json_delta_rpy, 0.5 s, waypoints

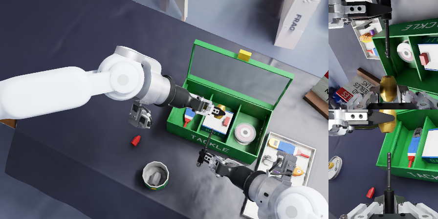R 429 -15 152, 31 71 -63, 30 -71 -64, 15. L 531 -12 203, 29 -71 -64, 32 71 -63, 25. Camera 170 -13 1026, 35 15 -92, 38 -92 0

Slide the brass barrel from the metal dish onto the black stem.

{"right": {"position": {"x": -0.6, "y": 0.9, "z": 1.0}, "rotation": {"roll": 0.1, "pitch": 0.1, "yaw": -0.1}, "grip": 0.00}, "left": {"position": {"x": -14.6, "y": -0.3, "z": -7.6}, "rotation": {"roll": -0.1, "pitch": 0.0, "yaw": -0.3}, "grip": 0.16}}
